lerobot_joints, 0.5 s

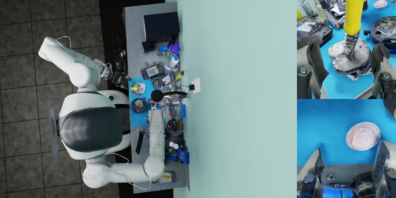R joints 4 -82 -31 -87 -7 -3 61, 350 -6 40, 2 0 -100, 100 -7 2, 64. L joints 151 -49 -91 -115 86 1 42, 189 237 126, 83 -54 -13, -56 -80 -21, 57. Camera 276 14 1510, 3 8 -100, 99 -12 2
{"right_j1.pos": 4.4, "right_j2.pos": -81.6, "right_j3.pos": -30.9, "right_j4.pos": -87.0, "right_j5.pos": -6.9, "right_j6.pos": -3.0, "right_j7.pos": 60.9, "right_grip.pos": 53, "left_j1.pos": 150.8, "left_j2.pos": -49.5, "left_j3.pos": -90.7, "left_j4.pos": -114.6, "left_j5.pos": 85.8, "left_j6.pos": 0.7, "left_j7.pos": 41.8, "left_grip.pos": 47}

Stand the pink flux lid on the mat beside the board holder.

{"right_j1.pos": 4.5, "right_j2.pos": -82.1, "right_j3.pos": -30.1, "right_j4.pos": -83.4, "right_j5.pos": -5.5, "right_j6.pos": -6.4, "right_j7.pos": 61.4, "right_grip.pos": 52, "left_j1.pos": 150.8, "left_j2.pos": -49.5, "left_j3.pos": -90.7, "left_j4.pos": -114.6, "left_j5.pos": 85.8, "left_j6.pos": 0.7, "left_j7.pos": 41.8, "left_grip.pos": 48}
